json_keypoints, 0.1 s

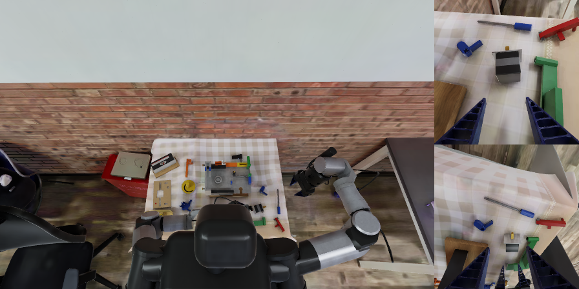R 320 -399 181, -7 22 -97, -95 -31 0, 49. L 236 -167 67, 26 -73 -63, -96 -26 -10, 52. Camera 25 -4 1296, 45 0 -89, -1 -100 0
{"right": {"points": [328.2, -425.5, 297.7, 352.5, -388.7, 180.9, 286.9, -409.9, 181.0]}, "left": {"points": [204.2, -79.5, 142.2, 201.0, -176.6, 63.0, 270.5, -158.1, 70.5]}}

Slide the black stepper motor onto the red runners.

{"right": {"points": [328.2, -425.3, 297.8, 352.4, -388.5, 181.0, 287.0, -409.6, 181.0]}, "left": {"points": [206.3, -85.1, 141.1, 202.4, -182.2, 62.0, 272.2, -163.3, 68.6]}}
